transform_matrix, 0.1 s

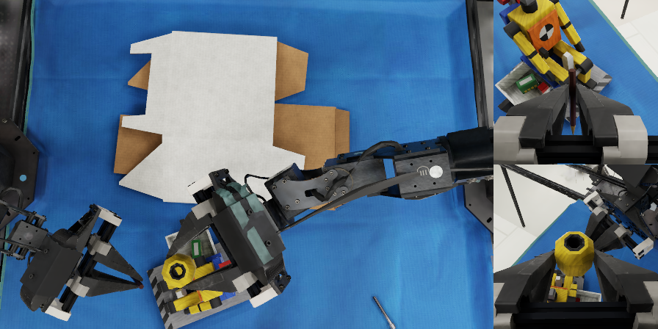R -142 83 259, -45 78 -43, 85 52 7, 35. L -165 174 133, -37 -78 -51, -89 45 -3, 5. Camera -129 24 789, 20 -2 -98, 1 -100 2
right matrix: -0.278 0.851 -0.446 -0.142 0.337 0.521 0.784 0.083 0.900 0.067 -0.432 0.259; gripper: 0.035
left matrix: -0.250 -0.895 -0.369 -0.165 -0.440 0.445 -0.780 0.174 0.862 -0.033 -0.505 0.133; gripper: 0.005

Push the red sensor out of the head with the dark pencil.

right matrix: -0.208 0.898 -0.387 -0.176 0.368 0.438 0.820 0.055 0.906 0.028 -0.421 0.259; gripper: 0.000
left matrix: -0.299 -0.881 -0.367 -0.170 -0.526 0.473 -0.706 0.178 0.796 -0.018 -0.605 0.115; gripper: 0.000
